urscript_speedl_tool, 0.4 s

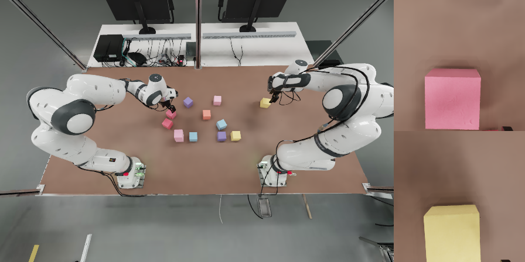R 611 919 645, 1 100 0, 23 0 97, 85. L -229 919 533, 0 100 0, 83 0 -56, 86. Camera 1031, 0 93 36, 100 0 0

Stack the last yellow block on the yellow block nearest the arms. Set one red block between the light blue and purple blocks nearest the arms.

speedl(in_tool([0.015, 0.008, 0.082, 0.00, 0.00, -0.07]), a=5) # right
rq_move(0) # right
speedl(in_tool([0.028, -0.001, 0.083, 0.00, 0.00, 0.01]), a=5) # left
rq_move(0) # left
